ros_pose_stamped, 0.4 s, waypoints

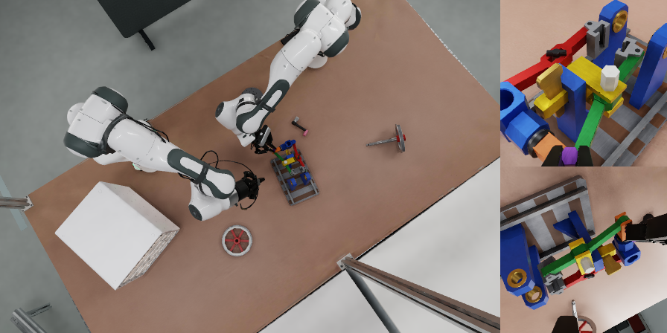R 429 -135 253, 3 79 -61, -86 33 38, 0. L 327 6 139, 63 37 -68, 52 -85 1, 13. Camera 547 -258 1466, -16 9 -98, 56 83 -1
right_pose: {position: {x: 0.4294, y: -0.1349, z: 0.2534}, orientation: {x: -0.439, y: 0.784, z: 0.374, w: 0.230}}
right_gripper: {position: 0.0000}
left_pose: {position: {x: 0.3272, y: 0.0057, z: 0.1386}, orientation: {x: -0.882, y: -0.249, z: -0.387, w: 0.103}}
left_gripper: {position: 0.0128}

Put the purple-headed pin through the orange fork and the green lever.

right_pose: {position: {x: 0.4295, y: -0.1349, z: 0.2532}, orientation: {x: -0.439, y: 0.784, z: 0.374, w: 0.230}}
left_pose: {position: {x: 0.3279, y: 0.0000, z: 0.1358}, orientation: {x: -0.881, y: -0.248, z: -0.390, w: 0.101}}
left_gripper: {position: 0.0000}
